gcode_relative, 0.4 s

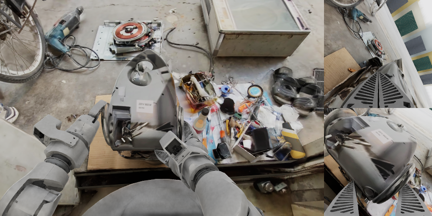R 465 -34 259, 64 23 -74, 62 -71 32, 120. L 572 194 302, 89 -16 -42, 30 -48 82, 0. Camera 260 2 827, 49 -1 -87, -1 -100 0

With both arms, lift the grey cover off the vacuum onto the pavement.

T1 G91 G1 X24.5 Y20.4 Z13.0 A2.0 B-1.9 C1.5 S118.7
T2 G91 G1 X20.5 Y21.8 Z13.5 A1.0 B1.4 C1.9 S0.0
